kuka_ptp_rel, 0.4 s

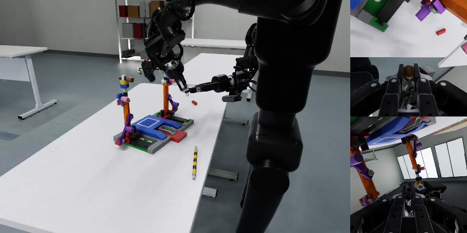R joints 36 -33 -13 94 68 47 9, 328 -43 153, 64 77 -7, -72 63 30, 10. L joints -98 6 42 -64 -48 -40 26, 351 -16 165, -15 -65 -75, 57 -68 47, 17. Camera 28 912 470, 34 -85 -40, -93 -37 0

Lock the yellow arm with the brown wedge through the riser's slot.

R: PTP_REL {A1 0.08, A2 -0.12, A3 0.08, A4 0.27, A5 -0.60, A6 -0.39, A7 0.68}
R: GRIP(31.5)
L: PTP_REL {A1 0.06, A2 -0.02, A3 -0.03, A4 0.20, A5 -0.60, A6 0.07, A7 0.59}
L: GRIP(0.0)
